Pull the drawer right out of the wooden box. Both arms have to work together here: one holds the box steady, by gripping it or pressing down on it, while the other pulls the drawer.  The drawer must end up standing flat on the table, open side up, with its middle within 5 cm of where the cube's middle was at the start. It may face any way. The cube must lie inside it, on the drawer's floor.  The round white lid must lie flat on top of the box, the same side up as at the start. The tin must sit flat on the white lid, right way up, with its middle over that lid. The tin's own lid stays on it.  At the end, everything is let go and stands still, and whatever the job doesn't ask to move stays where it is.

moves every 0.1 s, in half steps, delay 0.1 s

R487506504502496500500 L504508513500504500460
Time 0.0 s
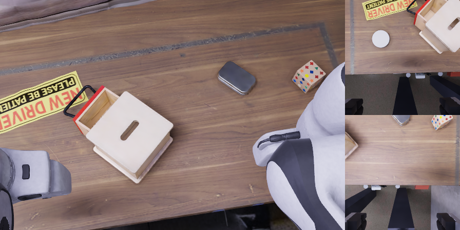C568 R560679305501600496599499517077e578590194 L435677285499600501599501515078e454591172

R472514509502492500500 L505516527500508500460
R446526517504486501500 L511530551500516500476
R427538521504480501500 L515542572500524500500
R412548523504476503500 L519552585498528500508
R408554524503476505500 L519558593498530500500
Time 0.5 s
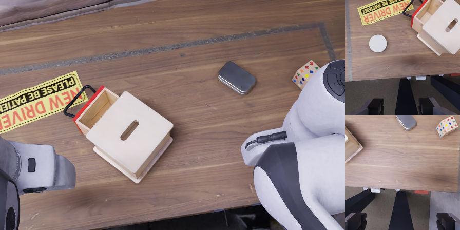C568 R552681308502600500597498525077e578589198 L436680292499600502600501507036e453588180

R408554526503474505500 L519560597496530499500
R410554526503474505500 L519558597496530499500
R409552528503474505500 L519558597498530500500
R407550530503474505500 L518558599498530500500
R407550532503474505500 L519558597498530500500
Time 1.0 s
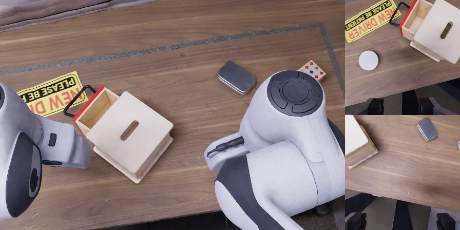C568 R536689312500600506592498539077e576586210 L440690307499600501599501489036e449584201

R406550534501472506500 L519558597498530498500
R406550534501472506500 L519558597498530498500
R406552536501474506500 L521558597498530498500
R404552535501474506500 L521558597500530498500
R404554535501474506500 L523558598500530498500
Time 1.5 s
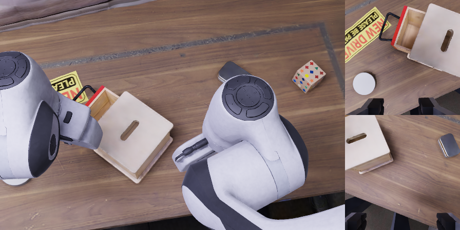C568 R520696317496599510585498553077e570584223 L443699322499600500596501472036e448586221

R404554533501472506500 L523558598500528498500
R404554533503472507500 L523558598500528498500
R404554533503474507500 L523558598500528498500
R404554535503474507500 L523560598500530498500
R406554536501474506500 L523560598500530498500
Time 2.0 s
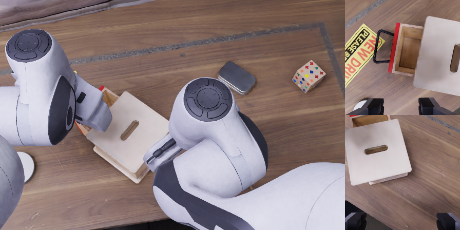C568 R504704321491599512576499565077e562586237 L446708338499600500590501456036e448592238

R410552534501474504500 L520556591500528498500
R432544528502480502500 L515544574500522500500
R440540526502482502500 L510534557500516500500
R449534521502484502500 L507524542500512500500
R454530520502484502500 L507516530500510500500
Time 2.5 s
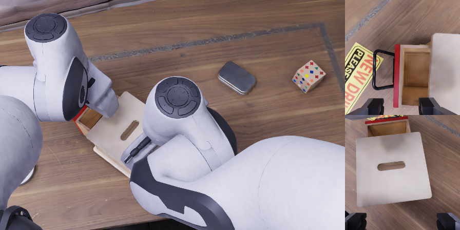C568 R491710325487598512568500573077e556589248 L449716350500600500584500446036e448599250

R460528517502486502500 L506512523500510500500
R465524516502486500500 L505510517500508500500
R475520512502490500500 L504508513500508502500
R478518510500490500500 L502506509
R478518508500492500500 L501506504
